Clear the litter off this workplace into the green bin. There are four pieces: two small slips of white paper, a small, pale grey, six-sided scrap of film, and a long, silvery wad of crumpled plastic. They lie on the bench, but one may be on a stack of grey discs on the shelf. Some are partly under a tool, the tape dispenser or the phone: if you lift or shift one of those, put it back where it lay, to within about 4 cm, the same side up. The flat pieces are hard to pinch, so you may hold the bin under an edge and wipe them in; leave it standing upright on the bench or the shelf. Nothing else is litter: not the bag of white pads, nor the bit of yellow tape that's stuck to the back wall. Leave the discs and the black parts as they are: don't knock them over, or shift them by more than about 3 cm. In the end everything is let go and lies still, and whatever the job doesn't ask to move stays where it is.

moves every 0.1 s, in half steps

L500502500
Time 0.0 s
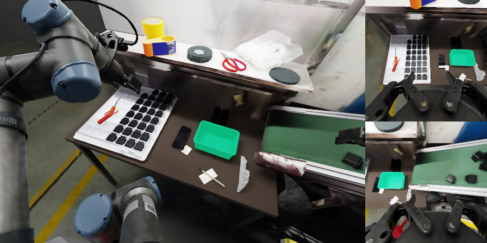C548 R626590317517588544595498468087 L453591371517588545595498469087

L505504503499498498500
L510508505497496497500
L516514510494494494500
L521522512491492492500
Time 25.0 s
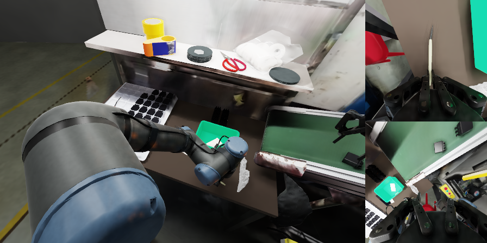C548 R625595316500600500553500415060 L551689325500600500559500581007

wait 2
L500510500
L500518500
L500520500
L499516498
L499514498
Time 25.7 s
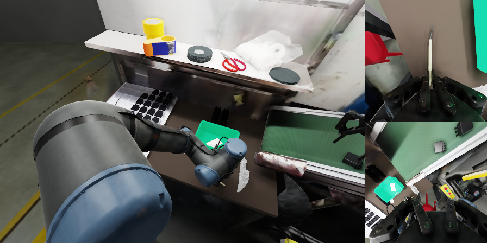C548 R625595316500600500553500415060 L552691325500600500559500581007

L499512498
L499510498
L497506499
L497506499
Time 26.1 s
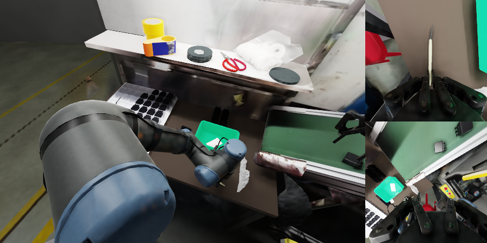C548 R625595316500600500553500415060 L551693325500600500558500581007

hold
hold
L499502498500500500520
L499502498500500500519
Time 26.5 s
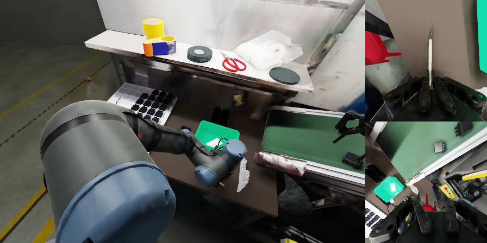C548 R625595316500600500553500415060 L551693325500600500559500581013

L499500498500500500520
L499500498500500500507
hold
hold
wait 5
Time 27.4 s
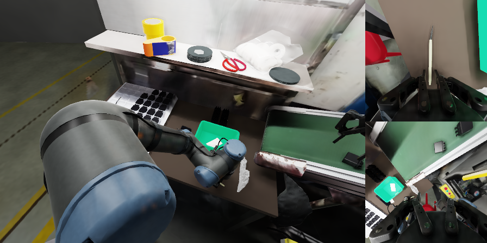C548 R625595316500600500553500415060 L551693325500600500558500581026

L500494500500500500519
L500490500500500500519
L500480500500500500540
L503470501500500500527
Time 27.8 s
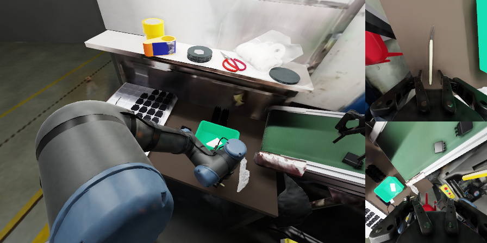C548 R625595316500600500553500415060 L551692325500600500558500581052

L503466501500500500523
L503466501500500500510
L503478501
L503488503
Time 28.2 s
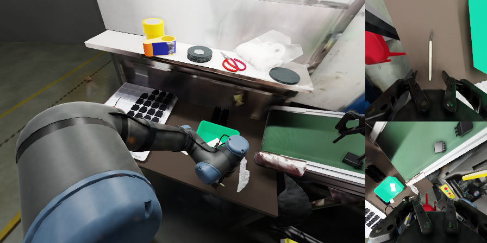C548 R625595316500600500553500415060 L551687325499600499558501581068

L503496501
L503496501
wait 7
L494494514
L476476550495500497500
L447448597492500494500
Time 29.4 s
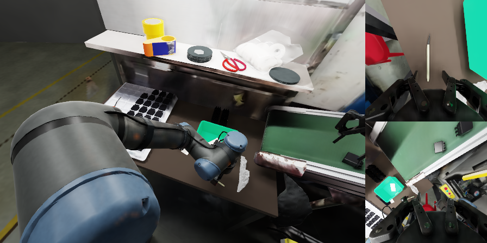C548 R625595316500600500553500415060 L549684330500600498559501581068

L418422636487500492500
L390404653487498487500
L370396656487498485500
L358396639490498482500
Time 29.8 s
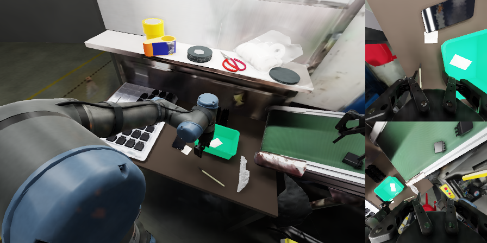C548 R625595316500600500553500415060 L529667356508599490558503581068

L362404614493498483500
L383422580497498484500
L423448548499498490500
L465476522
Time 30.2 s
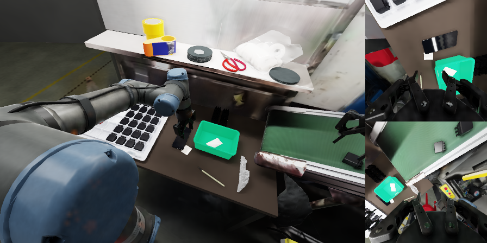C548 R625595316500600500553500415060 L511654370517598488557500582068

L492494507
hold
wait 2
L501542504496500493500
L502632508485498480500
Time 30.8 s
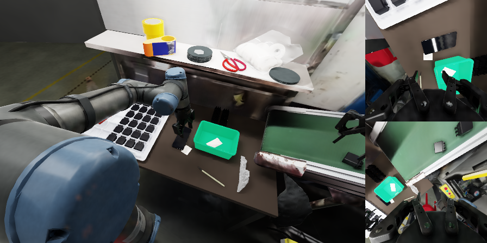C548 R625595316500600500553500415060 L510658371519597487557500582068

L502708499477498468500
L499688490479496469500
L498600488488498483500
L499526496
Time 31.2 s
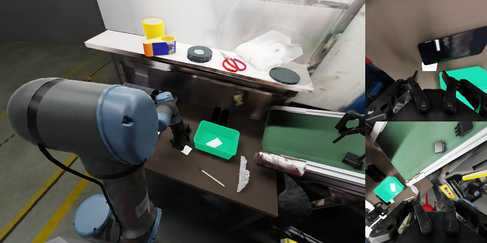C548 R625595316500600500553500415060 L510685370534591477556500583068

hold
hold
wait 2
L501510497
L505516496
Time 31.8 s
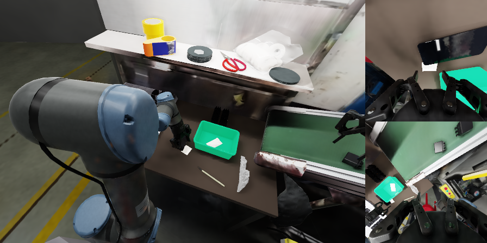C548 R625595316500600500553500415060 L511686370534591477556500583068

L508522498
L509522495
L509522495
L508524493
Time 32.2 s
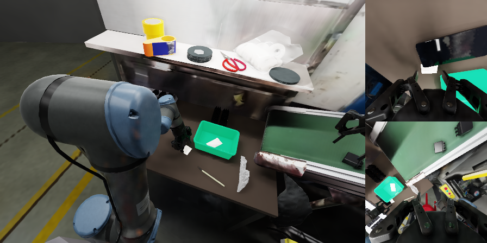C548 R625595316500600500553500415060 L512689370534591477556500583068

L506522494
L506520494
L506514494
L505512496
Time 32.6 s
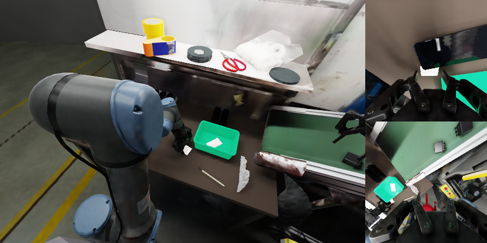C548 R625595316500600500553500415060 L513693369534591477556500583068

L503508497
L501504497
hold
hold
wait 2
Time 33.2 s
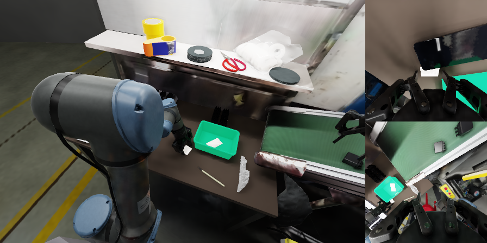C548 R625595316500600500553500415060 L513693369534591477556500583068

L502500499500500500460
L500500500500500500460
L500500500500500500460
L498500501501500502460
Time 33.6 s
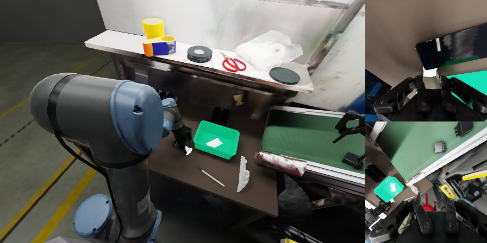C548 R625595316500600500553500415060 L514692368534591477556500583034

L500500500500500500463
L500500500500500500470
L499494496500500500470
L500500500500500500470
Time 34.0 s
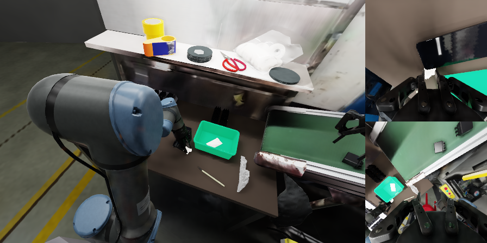C548 R625595316500600500553500415060 L514692368534591477556500583030

hold
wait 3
L498494501
L498490501
L498478501
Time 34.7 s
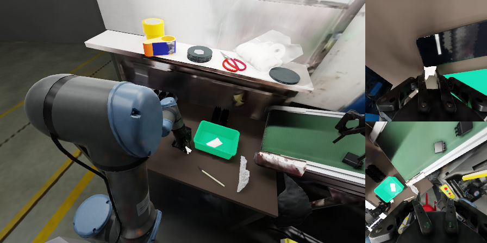C548 R625595316500600500553500415060 L514691368534591477556500583030

L501470502
L501476502
L501476502500500500474
L501474502500500500480
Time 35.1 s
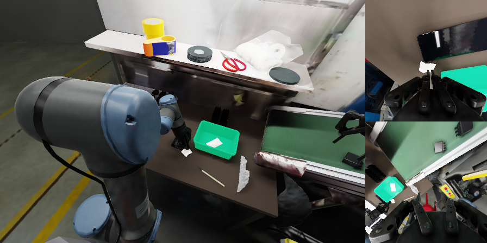C548 R625595316500600500553500415060 L514686368534591477556500583003

L501476502500500500495
L501490502
hold
hold
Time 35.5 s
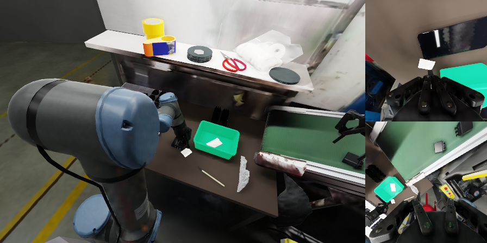C548 R625595316500600500553500415060 L514684368534591477556500583001

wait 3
L499508496
L498516492
L496524489
L496524489
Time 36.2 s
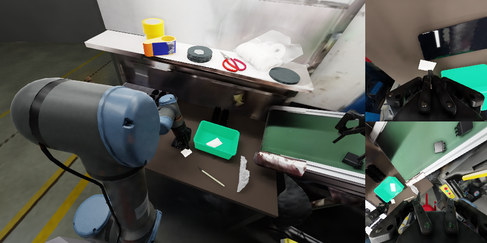C548 R625595316500600500553500415060 L514687367534591477556500583001

L496524489
L496524487
L497522490
L498520494
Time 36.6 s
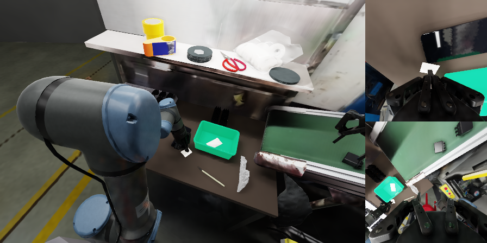C548 R625595316500600500553500415060 L513691366534591477556500583001

L499514498
L499510498
L499506498
L499506498
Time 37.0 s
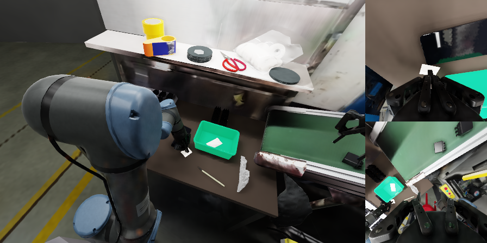C548 R625595316500600500553500415060 L513692366534591477556500583001

L498504494
L499504490
L498502480
L498502473
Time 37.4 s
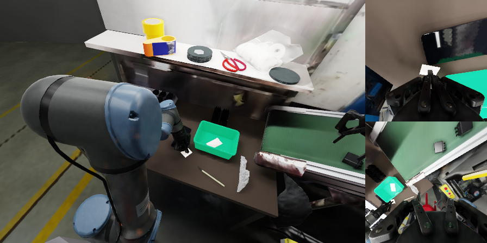C548 R625595316500600500553500415060 L513692364534591477556500583001

L496502468
L496502470
L497502478
L498502480
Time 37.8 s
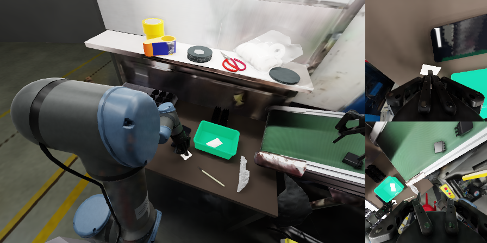C548 R625595316500600500553500415060 L513692360534591477556500583001

L498502480
L498502480
L499502485
L499496492
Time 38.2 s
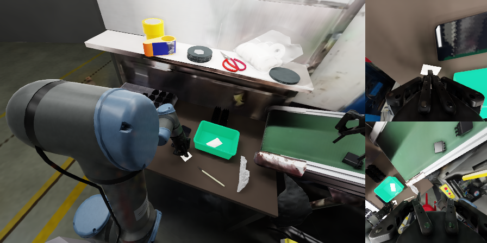C548 R625595316500600500553500415060 L513692358534591477556500583001

L499490492
L498480494500500500529
L499474498500500500529
L500468500500500500540
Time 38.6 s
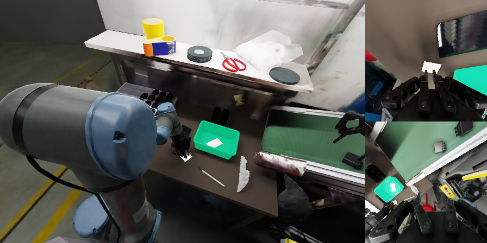C548 R625595316500600500553500415060 L512689357534591477556500583022

L501468502500500500540
L500474500500500500540
L500482500500500500527
L500492500500500500515
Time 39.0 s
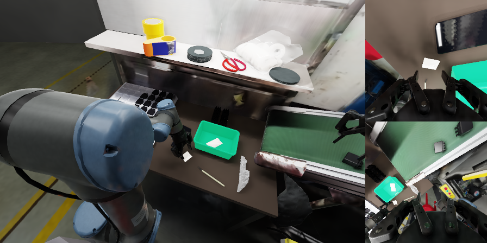C548 R625595316500600500553500415060 L513685357534591476556500583068

L500496500
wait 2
L500500500503502501500
L499500498504508501500
L497502497506516500500
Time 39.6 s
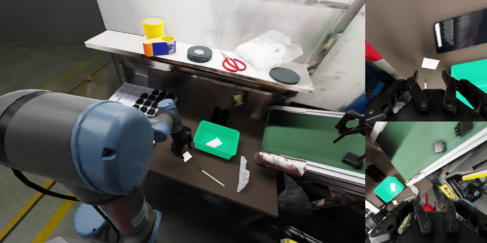C548 R625595316500600500553500415060 L512685358533592477558499581069

L496502495510526499500
L496504495515534499500
L496504495519544500500
L496504495519550500500
